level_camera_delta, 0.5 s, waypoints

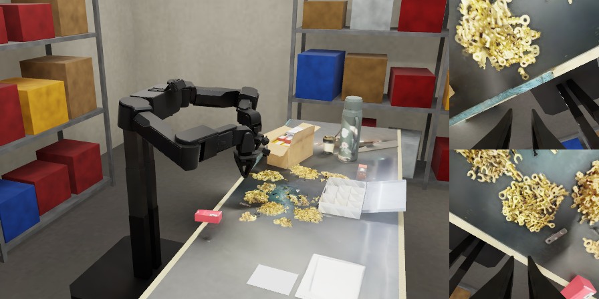R 81 692 1602, 0 100 1, 28 1 -96, 15. L 120 696 1845, -1 100 0, -78 0 -62, 21. Base. Camera 792, 0 34 94, 100 0 0

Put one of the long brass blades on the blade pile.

R500500499501499499501 L500501501501500502501 B525499499
